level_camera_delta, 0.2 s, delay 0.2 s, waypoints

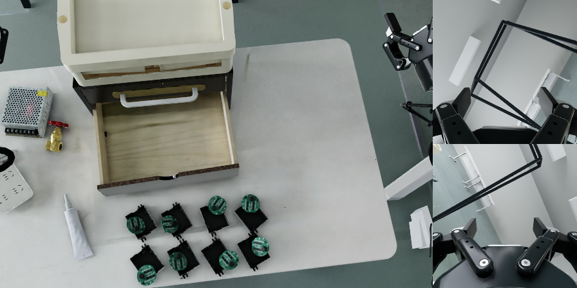R 334 628 479, -32 -11 94, 42 -90 4, 86. L -386 547 438, 11 -33 94, 44 86 26, 86. Camera 1048, 0 95 32, 100 0 0

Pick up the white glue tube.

R441552421489472511476 L509596438458492545477
